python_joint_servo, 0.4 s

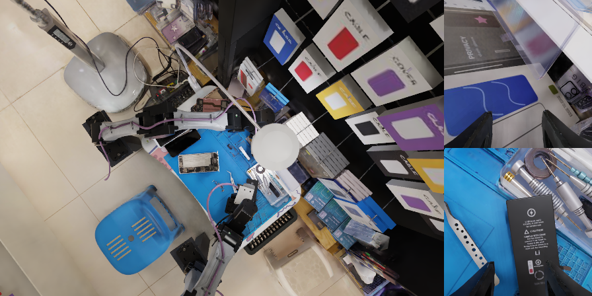R joints 21 84 36 -11 -2 -19, 305 -187 66, 48 22 -85, 61 -78 15, 37. L joints -31 147 117 -14 22 99, 527 -78 66, 39 -66 -64, -47 46 -76, 37. Camera 306 -35 1195, 3 4 -100, 82 -58 0
right.servo_j([0.362, 1.458, 0.637, -0.196, -0.037, -0.336])
right.gripper.move(0.037)
left.servo_j([-0.538, 2.565, 2.047, -0.242, 0.381, 1.734])
left.gripper.move(0.037)

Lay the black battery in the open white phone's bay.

right.servo_j([0.296, 1.481, 0.512, 0.086, -0.124, -0.483])
right.gripper.move(0.056)
left.gripper.move(0.038)
